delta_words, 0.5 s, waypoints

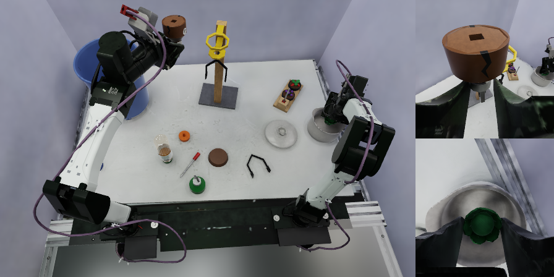R 506 876 564, 24 83 50, 91 -2 -42, 53. L -90 493 561, 62 -4 78, 77 -10 -62, 31. Camera 957, 0 88 47, 100 0 0

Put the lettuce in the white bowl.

R left 1 down 17 away 8 tipaway 2 ccw 1 tipleft 1 close 41 L left 64 down 25 away 38 tipnear 5 ccw 13 tipleft 3 close 31
